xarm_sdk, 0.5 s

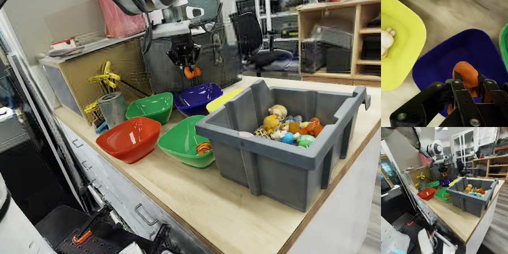R 702 49 197, -1 2 -100, -10 99 2, 21. Camera -25 -411 434, 72 51 -47, 46 -86 -23
arm.set_servo_cartesian([702.5, 48.8, 197.1, 178.6, -0.4, -174.0])
arm.set_gripper_position(203)

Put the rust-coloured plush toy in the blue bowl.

arm.set_servo_cartesian([725.3, 55.2, 174.3, 179.9, -0.1, -175.4])
arm.set_gripper_position(0)
